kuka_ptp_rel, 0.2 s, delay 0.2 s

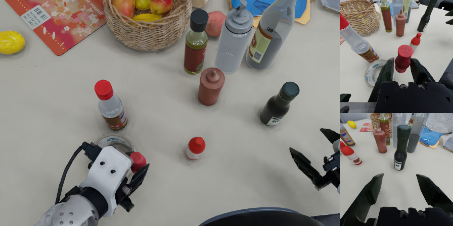R joints -2 -100 55 -22 73 -41 -4, 245 -221 81, 83 35 -43, 39 -92 0, 69. L joints 1 82 -3 -46 -71 25 4, 241 95 106, 62 -59 -52, -69 -72 1, 30. Camera 99 58 668, 37 -4 -93, -12 -99 0

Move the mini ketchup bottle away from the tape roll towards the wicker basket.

R: GRIP(70.0)
L: PTP_REL {A1 -2.38, A2 0.54, A3 -0.09, A4 6.07, A5 -1.04, A6 0.40, A7 -1.85}
L: GRIP(19.3)
